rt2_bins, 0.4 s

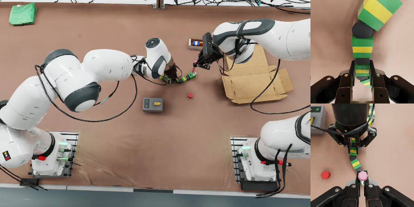R 437 -215 148, 0 56 -83, 100 -1 0, 8. L 407 -118 23, -4 -37 -93, 99 -11 0, 25. Camera -142 -15 1094, 35 1 -94, 2 -100 -1

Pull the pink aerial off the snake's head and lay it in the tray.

0 128 128 128 128 128 128 255 128 128 128 128 128 128 255
